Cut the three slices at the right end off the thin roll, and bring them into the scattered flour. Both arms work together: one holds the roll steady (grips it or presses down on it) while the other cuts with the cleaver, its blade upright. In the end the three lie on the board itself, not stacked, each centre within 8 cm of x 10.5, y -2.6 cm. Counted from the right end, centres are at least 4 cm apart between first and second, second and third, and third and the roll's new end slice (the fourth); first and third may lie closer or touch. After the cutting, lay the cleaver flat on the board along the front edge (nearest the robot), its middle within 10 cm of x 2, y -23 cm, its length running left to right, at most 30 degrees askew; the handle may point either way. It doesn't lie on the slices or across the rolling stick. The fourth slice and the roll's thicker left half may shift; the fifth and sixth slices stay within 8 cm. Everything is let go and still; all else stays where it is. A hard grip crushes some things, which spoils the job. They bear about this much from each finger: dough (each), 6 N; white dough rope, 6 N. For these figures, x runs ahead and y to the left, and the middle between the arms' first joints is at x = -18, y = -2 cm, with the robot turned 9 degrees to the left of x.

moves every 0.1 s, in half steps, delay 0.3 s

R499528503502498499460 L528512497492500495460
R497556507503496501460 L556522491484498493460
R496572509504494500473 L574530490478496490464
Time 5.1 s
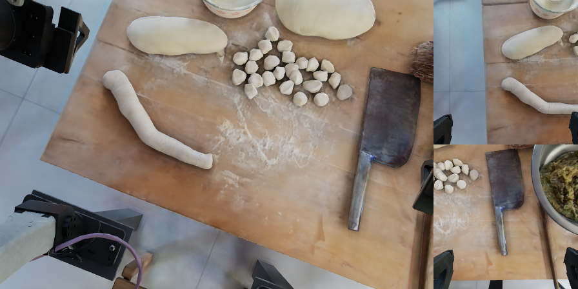C582 R579618256516589542594499467090 L452616304518588544593500463090

R498566515510494496494 L577536488474492488485
R500560523515492493500 L574534487473488486492
R501556525516490492500 L573528485475488487500
R501558528517488494500 L578528485474488488500
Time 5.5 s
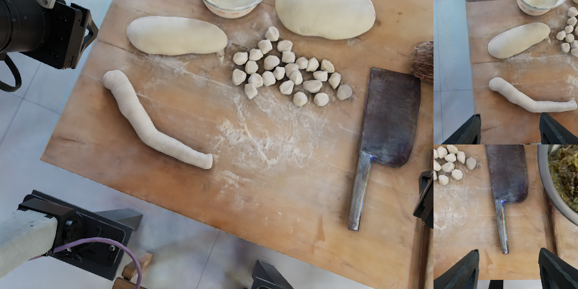C582 R578629255513591539594500467047 L461619303521590538592495460041

R501560532517488494500 L582528485473488486500
R500558531517488494500 L580524486473488484500
R501558532517490494500 L583522486475488482500
R499558533519490493500 L587518489477488481500
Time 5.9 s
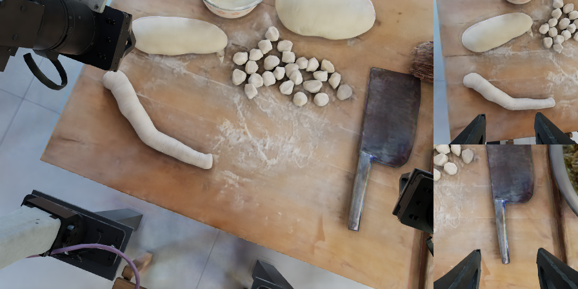C582 R578644256512591541595501470045 L475626301524594525592486464037

R499556533519488493500 L588516490477490481500
R499558533517488494500 L591516491476490480500
R500558535517488494500 L591518491474490481500
R500560535516488495500 L590516489477490481500
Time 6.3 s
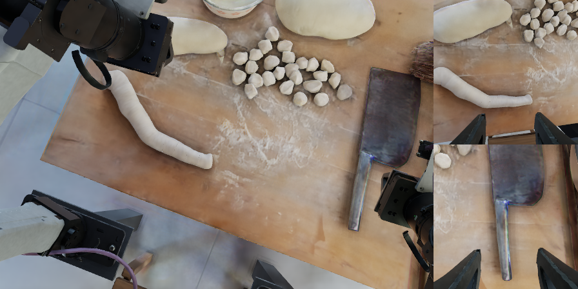C582 R577656257511590543596501472045 L485631299527595515592478468037

R499566533516488495500 L593518487474492481500
R500566535516488495500 L595518486474492481500
R500562535516488495500 L591516488474492481500
R501534532516490495500 L593518487472492482500
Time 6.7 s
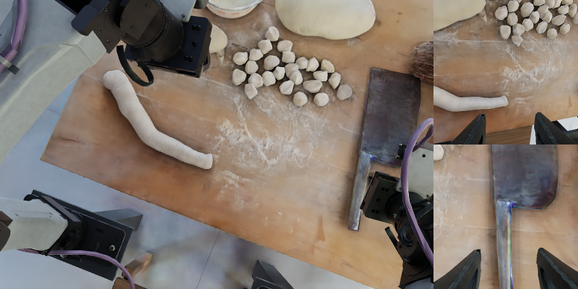C582 R577669258510588546597501475045 L498636298533594504592469474037

R503506531515492493500 L593516487472492482500
R503486528513494494500 L589514488475492482500
R501488521510494496500 L565508488480494487500
R497492514506494499500 L556504489483494487500
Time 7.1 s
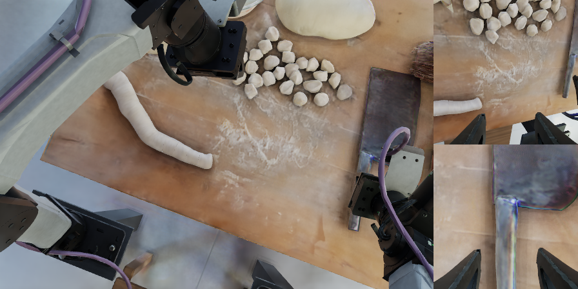C582 R576680259509587548598502478045 L511641296538592494590461481037

R496494512504494500500 L551500492484496489500
R495494508 L551500492484496489500
R496496505 L546504490485498491500
R499498503 L538502489486498492500
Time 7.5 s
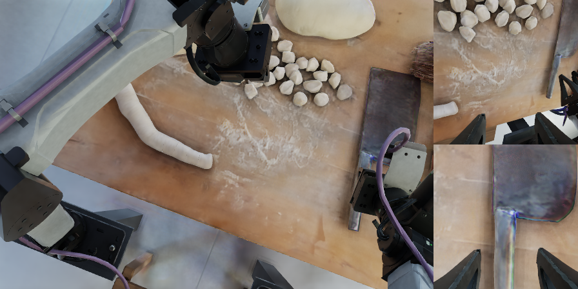C582 R577679262511585551598500479045 L520645295543589487589455487037

L533500489488498491500
L532498492490498492500
L530498491490498492500
L530500491490500495500
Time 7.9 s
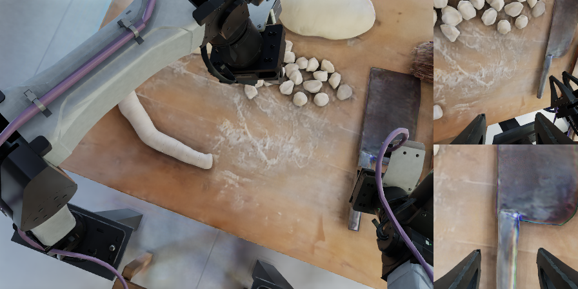C582 R576678262509585552598501481045 L525646294546587483587452490037

L528500492490500495500
L522498494492500495500
L515496493492500495500
L512494493493500497500
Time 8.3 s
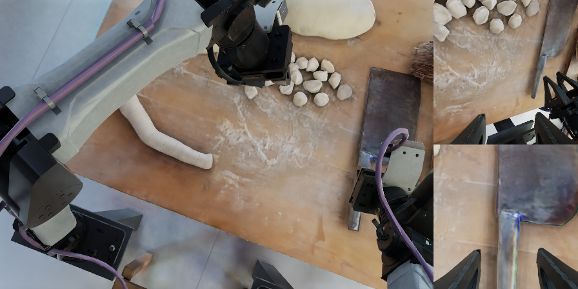C582 R576678262509585552598501481045 L528647294548586481586450492037

L510496494493500497500
L510496494493500497500
L510496494493500497500
L507496493
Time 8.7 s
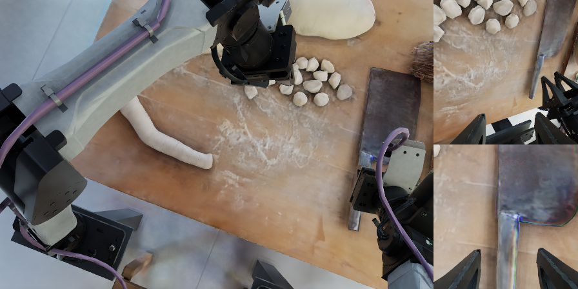C582 R576678262509585552598501481045 L529647294548585481586450493037

L506498494
L501500494
hold
hold
